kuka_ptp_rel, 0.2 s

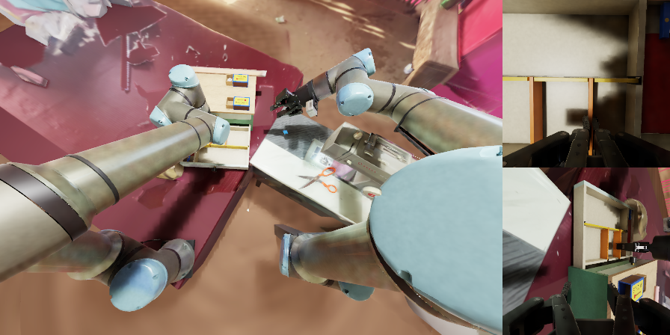R joints 75 -73 103 -110 -46 -14, 591 -130 172, 5 71 -70, 5 70 71, 50. L joints 64 -69 107 -129 -91 -21, 561 177 53, 0 -1 -100, 7 100 -1, 5. Camera 180 -2 680, 30 -3 -95, -3 -100 2

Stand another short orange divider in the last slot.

R: PTP_REL {A1 0.23, A2 -0.03, A3 0.04, A4 -0.72, A5 -1.26, A6 3.06}
R: GRIP(44.2)
L: PTP_REL {A1 0.00, A2 0.20, A3 0.11, A4 -0.31, A5 0.00, A6 0.00}
L: GRIP(0.2)
